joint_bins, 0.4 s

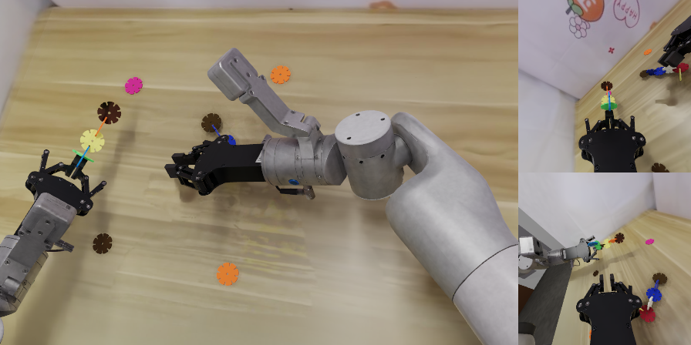R joints 22 36 -52 -86 52 16 44, 357 49 118, 6 97 -24, 86 -17 -48, 14. L joints 41 16 5 -120 31 5 -2, 363 205 112, 94 -14 -31, -31 -72 -62, 1. Camera 142 -219 713, 32 25 -92, 8 -97 -23

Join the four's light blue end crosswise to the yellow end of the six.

167 124 107 156 91 120 172 55 125 128 142 126 173 159 142 0
